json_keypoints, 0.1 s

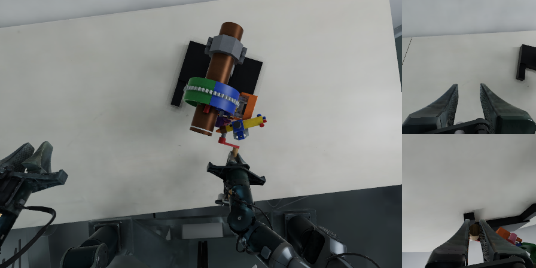R 235 -105 79, 59 -4 -81, 31 93 18, 15. L 291 316 292, 74 3 -67, 4 -100 -1, 34. Camera 296 -17 696, 2 1 -100, -5 -100 -1
{"right": {"points": [164.8, -100.3, 175.9, 229.9, -121.9, 75.8, 240.9, -89.0, 82.1]}, "left": {"points": [202.3, 312.2, 372.2, 292.1, 288.8, 291.4, 290.2, 342.9, 291.8]}}

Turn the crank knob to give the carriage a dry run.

{"right": {"points": [169.7, -86.1, 157.7, 236.5, -102.2, 58.9, 243.3, -83.7, 62.4]}, "left": {"points": [202.2, 312.4, 372.1, 292.0, 288.9, 291.3, 290.0, 343.2, 291.6]}}
